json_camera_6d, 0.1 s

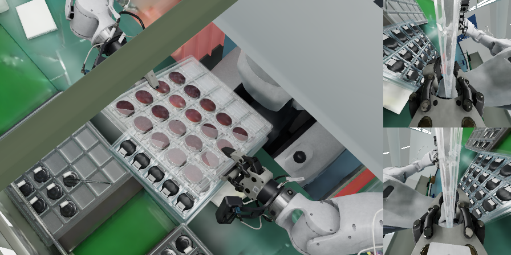R -92 -92 1011, 65 74 -13, -44 52 73, 24. L 75 65 960, -73 -59 34, 25 -70 -67, 25. Camera 1150, 0 -34 -94
{"right": {"position": [-0.092, -0.092, 1.011], "rotation": [-0.615, 0.421, -0.667, -0.440, 0.519, 0.733], "gripper": 0.024}, "left": {"position": [0.075, 0.065, 0.960], "rotation": [-0.632, 0.404, -0.662, 0.248, -0.703, -0.666], "gripper": 0.025}}

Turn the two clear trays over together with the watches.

{"right": {"position": [-0.102, -0.074, 1.041], "rotation": [-0.656, 0.516, -0.550, -0.337, 0.452, 0.826], "gripper": 0.000}, "left": {"position": [0.066, 0.079, 0.985], "rotation": [-0.659, 0.511, -0.552, 0.146, -0.633, -0.760], "gripper": 0.000}}
